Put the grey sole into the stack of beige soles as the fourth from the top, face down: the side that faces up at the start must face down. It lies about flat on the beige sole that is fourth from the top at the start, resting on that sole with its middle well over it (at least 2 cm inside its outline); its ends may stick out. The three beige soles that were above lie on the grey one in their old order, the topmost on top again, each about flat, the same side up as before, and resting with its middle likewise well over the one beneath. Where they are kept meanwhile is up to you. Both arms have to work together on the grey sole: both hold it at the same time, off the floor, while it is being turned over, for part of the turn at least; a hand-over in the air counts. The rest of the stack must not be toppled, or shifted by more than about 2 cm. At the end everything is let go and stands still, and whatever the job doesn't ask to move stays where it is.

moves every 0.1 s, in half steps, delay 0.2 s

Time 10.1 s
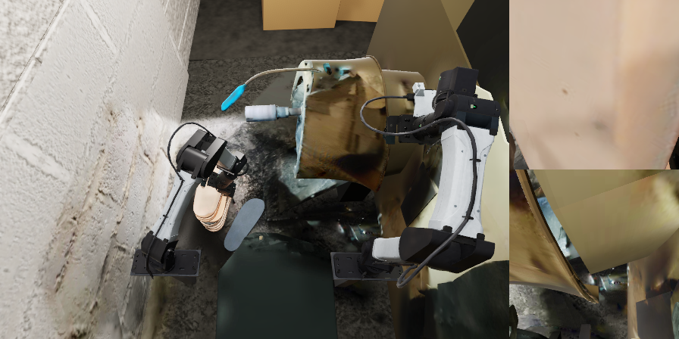C561 R593658362502589546600500495098 L447782382453588507586548481098

L498498492
L502498494
L502500494
L502500494
L502500494
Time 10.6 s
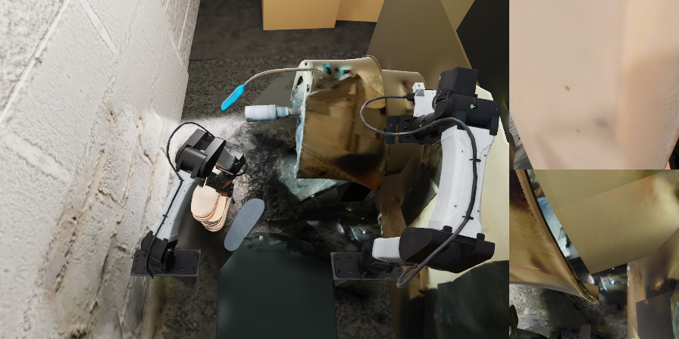C561 R593658362502589546600500495098 L445782382451587507585549481098

L502500496
L504498498
L506498500
L506500500
L506500500
L506500500
L506500502
L515492483496494502500
L524486467492490504500
L559466473498488500500
L594450488510488494500
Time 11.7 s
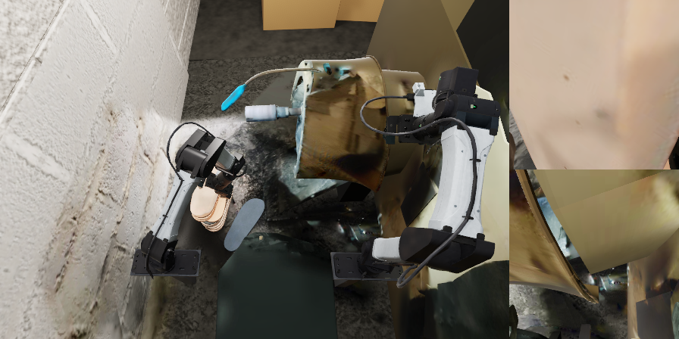C561 R593658362502589546600500495098 L445781378448586503584551480098

L604472487512490491500
L599494483512490489500
L589514478510490492500
L581536472508490492500
L577552466504492492500
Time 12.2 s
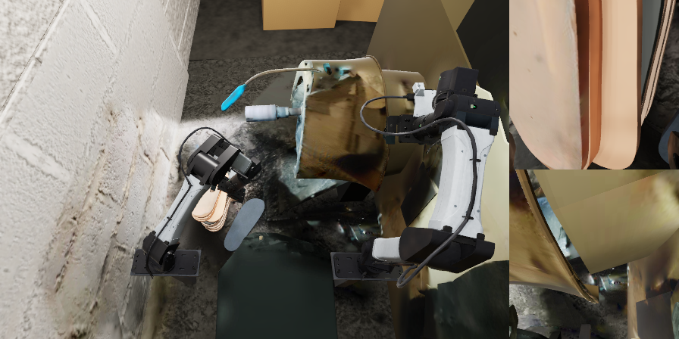C561 R593658362502589546600500495098 L462778373449586505584551481098

L576560462502494492500
L561548473502494492500
L565546475503496488500
L567548473505498484500
L575558469505500480500
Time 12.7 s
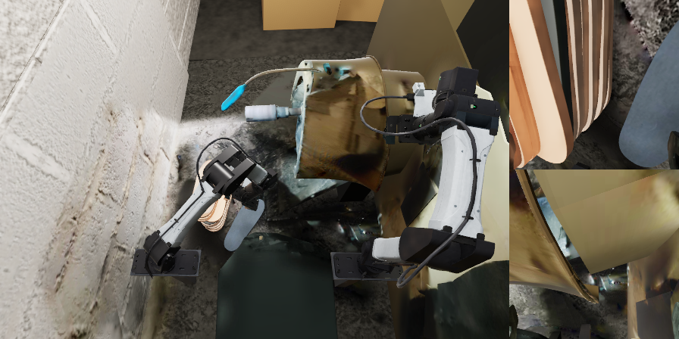C561 R593658362502589546600500495098 L473786367451587505584549479098

L567552475505500482500
L569556473503504472500
L569556469502508462500
L561552471502508462500
L554548463502516456500
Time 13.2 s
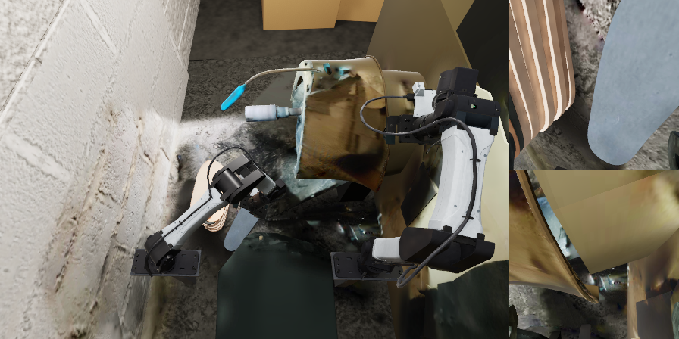C561 R593658362502589546600500495098 L482794360458591507587542476098

L561538471504524448500
L546528462501528440500
L546514466501532434500
L551502472503534426500
L555500479504534424500
